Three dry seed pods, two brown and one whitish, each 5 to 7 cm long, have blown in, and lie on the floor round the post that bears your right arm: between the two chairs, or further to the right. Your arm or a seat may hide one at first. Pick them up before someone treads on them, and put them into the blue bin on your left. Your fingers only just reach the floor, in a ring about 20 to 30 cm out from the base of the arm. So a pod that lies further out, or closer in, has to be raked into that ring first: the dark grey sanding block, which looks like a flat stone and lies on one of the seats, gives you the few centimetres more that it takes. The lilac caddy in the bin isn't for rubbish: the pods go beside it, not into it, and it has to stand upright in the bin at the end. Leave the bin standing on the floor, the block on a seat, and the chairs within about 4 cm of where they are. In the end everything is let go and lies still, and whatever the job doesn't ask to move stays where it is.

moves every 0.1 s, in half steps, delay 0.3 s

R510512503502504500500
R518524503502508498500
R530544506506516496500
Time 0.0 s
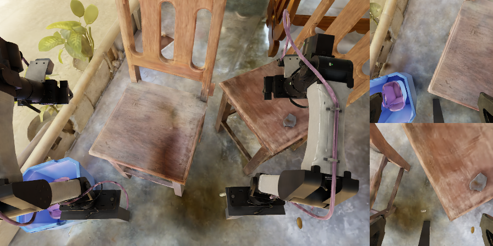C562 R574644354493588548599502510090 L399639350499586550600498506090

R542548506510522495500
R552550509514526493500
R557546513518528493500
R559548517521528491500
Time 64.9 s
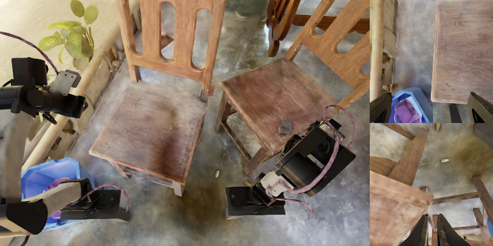C562 R598708329488597520451512413007 L412649350507583555595511472069

R499478514508494492500 L502502498500500500492
R501476514508496492506 L502504498500500500492
R501476512508496492500 L502504498500500500492
R501476512508496492506 L502502498500500500492
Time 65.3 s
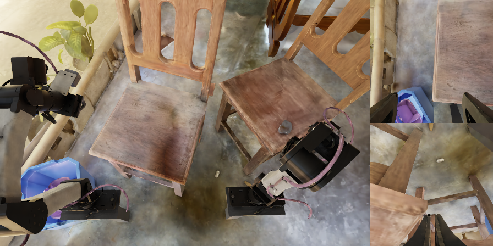C562 R600711326487598517447507415003 L410648350505583555596511475059

R503478512508498492500 L502502498500500500492
R502482508506498494500 L502500500500500500492
R500490504 L502500500500500500492
R498496502 L502500500500500498492
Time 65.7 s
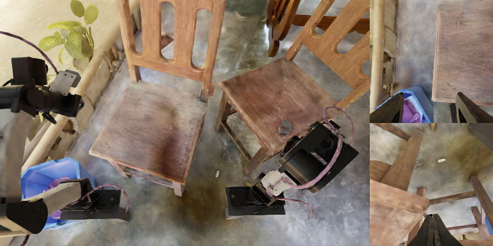C562 R600710327488598518448509415000 L411648350505583555596511475047

L500500500500500498492
L500500500500500500493
hold
hold
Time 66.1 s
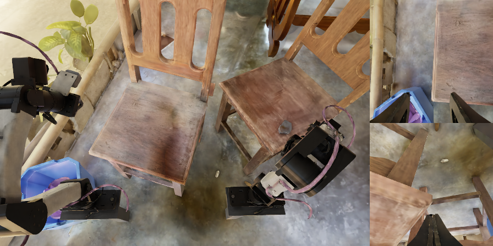C562 R600709327490598519449512415000 L411648350505583555596511474036

hold
hold
R517498489500510500540
R529500478500520500540
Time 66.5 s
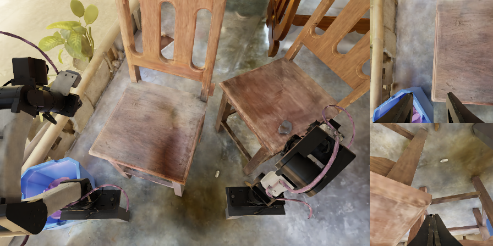C562 R600709327490598519449511415000 L411648350505583555596511474031

R544510462500532500540
R555522453498540502540
R553544457494538506540
R548564461491534510523
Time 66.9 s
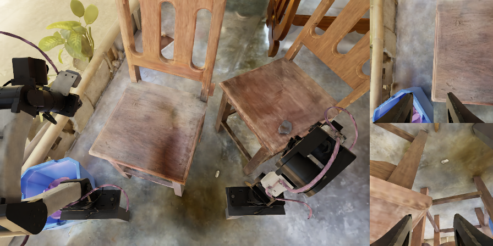C562 R603709325491598520443511419047 L411648350505583555596511474031

R542578470489530509508
R543582476490528505500
R541586482490524501500
R539590482490522499500
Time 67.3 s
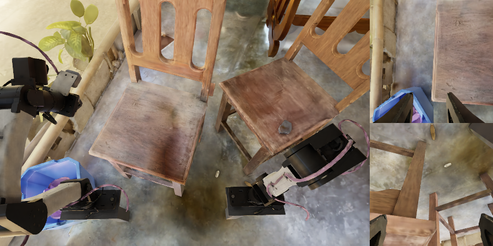C562 R610716318489598518429505430089 L411648350505583555596511474031

R535592484492518496500
R531594488492516494500
R527596489492514494500
R519600489490512495500
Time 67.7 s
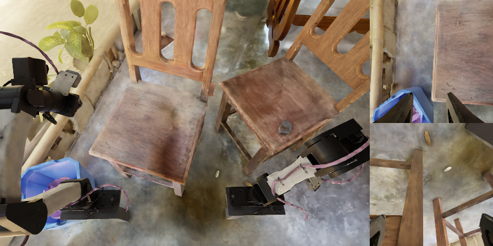C562 R614729316487598515422499437089 L411648350505583555596511474031

R517600487490512495500
R519598489490512493500
R525596491490512491500
R526596493493510490500
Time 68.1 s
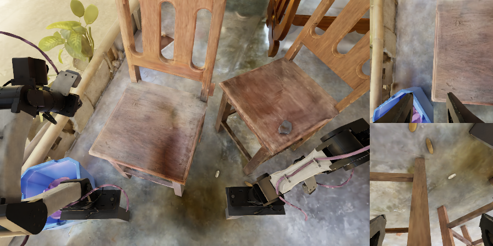C562 R616741316487598513420498440089 L411648350505583555596511474031

R522596493493510490500
R519596491490510491500
R515596491490512493500
R515598491490510493500
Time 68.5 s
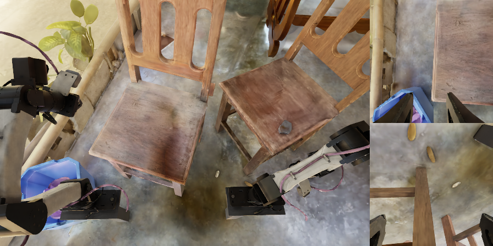C562 R619756315489599510418497443089 L411648350505583555596511474031

R509598490490510493500
R505596488490510493500
R501596486490510493500
R499596486490510493500
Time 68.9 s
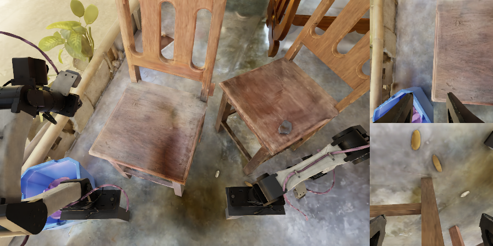C562 R622772316492599508416498447089 L411648350505583555596511474031

R499596486490510493500
R495596484490510493500
R493596484490510493500
R491596481490508495500
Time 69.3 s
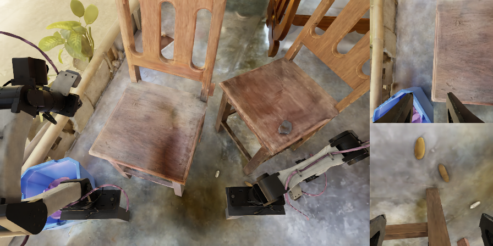C562 R624784316495600507414499449089 L411648350505583555596511474031

R489596481490508495500
R489596481490508493500
R483566479490508495500
R479562479490508497500
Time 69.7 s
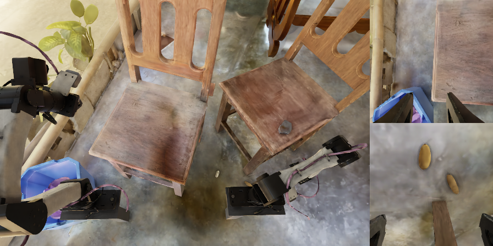C562 R626799316499600505412502452089 L411648350505583555596511474031

R481558479490508497500
R479564479490508497500
R473548476490506499500
R471540474492506500500
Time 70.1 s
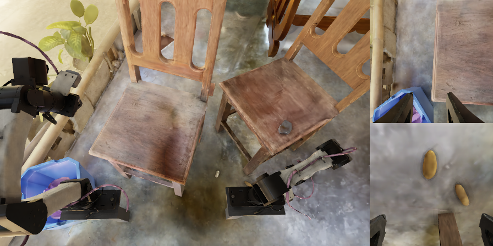C562 R628809317503600504412504454089 L411648350505583555596511474031

R473538474492506500500
R471540474492506500500
R471538474492504502500
R471534474492504502500
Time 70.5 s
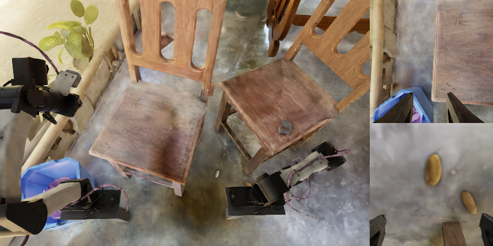C562 R629815317505600504411506455089 L411648350505583555596511474031

R473532476492504502500
R469532474492504502500
R467532474492504502500
R465528474492504504500
